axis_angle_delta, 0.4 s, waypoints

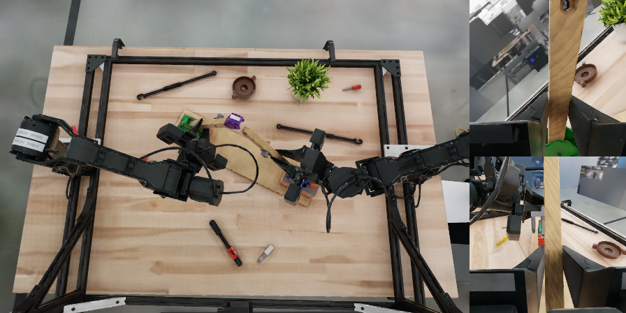R 5 -88 174, 41 88 -25, 91 -43 0, 16. L 91 102 146, 94 -27 -21, -34 -73 -59, 18. Camera -170 12 913, 23 1 -97, 2 -100 0

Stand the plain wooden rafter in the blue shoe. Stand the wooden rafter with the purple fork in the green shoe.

right position: -0.1 -0.1 -0.7; rotation: -0.32 0.82 -0.47 0.2; gripper: 0.0
left position: 0.0 0.1 -0.7; rotation: 1.00 0.06 0.05 0.4; gripper: 0.0
